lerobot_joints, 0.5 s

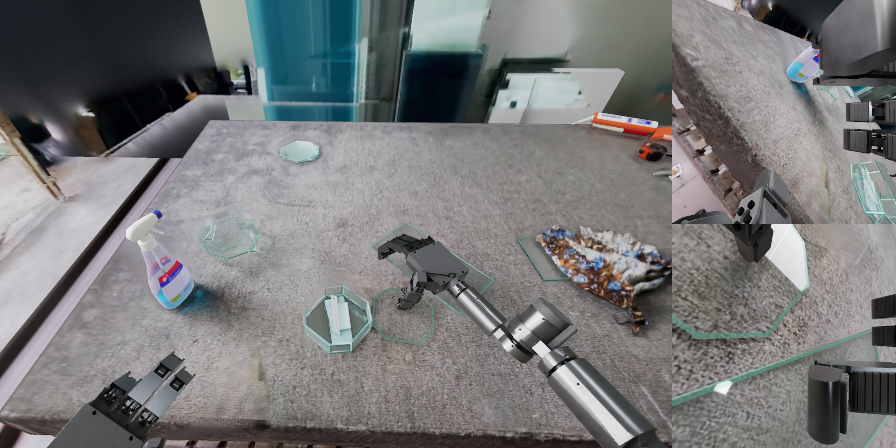R joints -85 98 -104 75 121 -18 56, 546 -162 29, 6 38 -92, -100 2 -5, 121, tips -62 -31 152, -101 -167 146, -77 -188 143, -6 -90 65. L joints -31 -99 -119 110 -138 -85 -23, 230 300 103, 45 -2 -89, 88 -15 44, 79, tips -60 69 138, -74 155 130, -52 182 130, -11 105 32. Torso joints 55. Base. Camera 58 1 696, 72 0 -69, 0 -100 -1
{"right_j1.pos": -85.4, "right_j2.pos": 97.8, "right_j3.pos": -104.5, "right_j4.pos": 74.7, "right_j5.pos": 121.4, "right_j6.pos": -17.6, "right_j7.pos": 55.7, "right_grip.pos": 97, "right_thumb_x.pos": -61.8, "right_thumb_y.pos": -30.7, "right_thumb_z.pos": 151.8, "right_index_x.pos": -101.1, "right_index_y.pos": -167.2, "right_index_z.pos": 146.4, "right_middle_x.pos": -77.3, "right_middle_y.pos": -188.2, "right_middle_z.pos": 142.5, "right_ring_x.pos": -5.5, "right_ring_y.pos": -90.5, "right_ring_z.pos": 65.0, "left_j1.pos": -31.0, "left_j2.pos": -99.4, "left_j3.pos": -119.0, "left_j4.pos": 110.4, "left_j5.pos": -137.6, "left_j6.pos": -85.5, "left_j7.pos": -23.5, "left_grip.pos": 61, "left_thumb_x.pos": -59.6, "left_thumb_y.pos": 68.8, "left_thumb_z.pos": 138.4, "left_index_x.pos": -73.9, "left_index_y.pos": 155.3, "left_index_z.pos": 129.6, "left_middle_x.pos": -52.3, "left_middle_y.pos": 182.0, "left_middle_z.pos": 129.9, "left_ring_x.pos": -11.2, "left_ring_y.pos": 104.8, "left_ring_z.pos": 31.9, "t1.pos": 54.7, "forward.pos": 0.0, "left.pos": 0.0, "turn_left.pos": 0.0}

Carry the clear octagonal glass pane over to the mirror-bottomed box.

{"right_j1.pos": -89.8, "right_j2.pos": 94.6, "right_j3.pos": -108.0, "right_j4.pos": 80.7, "right_j5.pos": 122.3, "right_j6.pos": -16.6, "right_j7.pos": 57.7, "right_grip.pos": 100, "right_thumb_x.pos": -61.7, "right_thumb_y.pos": -32.1, "right_thumb_z.pos": 151.6, "right_index_x.pos": -100.7, "right_index_y.pos": -166.6, "right_index_z.pos": 146.5, "right_middle_x.pos": -76.9, "right_middle_y.pos": -187.7, "right_middle_z.pos": 142.6, "right_ring_x.pos": -5.6, "right_ring_y.pos": -90.4, "right_ring_z.pos": 64.7, "left_j1.pos": -31.0, "left_j2.pos": -99.4, "left_j3.pos": -119.0, "left_j4.pos": 110.4, "left_j5.pos": -137.6, "left_j6.pos": -85.5, "left_j7.pos": -23.5, "left_grip.pos": 63, "left_thumb_x.pos": -59.6, "left_thumb_y.pos": 69.7, "left_thumb_z.pos": 137.9, "left_index_x.pos": -73.5, "left_index_y.pos": 154.6, "left_index_z.pos": 129.5, "left_middle_x.pos": -51.9, "left_middle_y.pos": 181.4, "left_middle_z.pos": 129.9, "left_ring_x.pos": -11.1, "left_ring_y.pos": 104.8, "left_ring_z.pos": 32.3, "t1.pos": 54.7, "forward.pos": -0.1, "left.pos": -0.1, "turn_left.pos": 0.0}
